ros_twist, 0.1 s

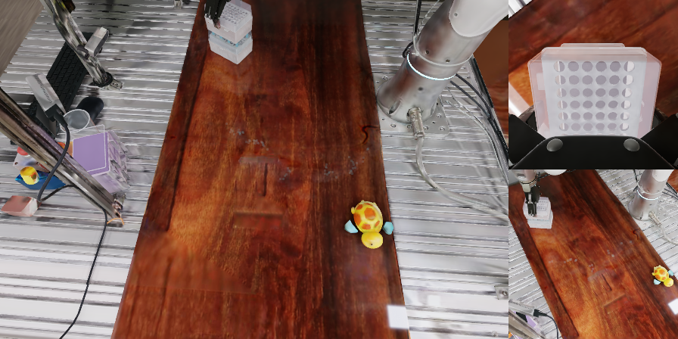R 538 -195 110, -1 0 -100, -53 -85 1, 96. Camera 399 597 691, 4 -45 -89, -100 -7 0

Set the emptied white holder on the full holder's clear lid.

twist: {linear: {x: -0.001, y: 0.002, z: 0.036}, angular: {x: 0.00, y: 0.00, z: 0.00}}
gripper: {position: 0.096}
